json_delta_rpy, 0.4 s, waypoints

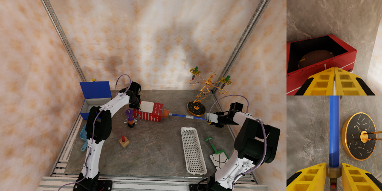R 406 -416 73, 52 34 -79, 85 -12 51, 22. L 513 98 100, 45 -18 -88, 86 -16 48, 0. Camera -86 24 823, 69 3 -72, 4 -100 -1

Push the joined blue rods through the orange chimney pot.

{"right": {"position": {"x": 0.6, "y": 3.7, "z": -1.0}, "rotation": {"roll": 0.5, "pitch": 0.2, "yaw": 0.2}, "grip": 0.08}, "left": {"position": {"x": -9.8, "y": 3.7, "z": -28.0}, "rotation": {"roll": 2.0, "pitch": 4.3, "yaw": 0.3}}}
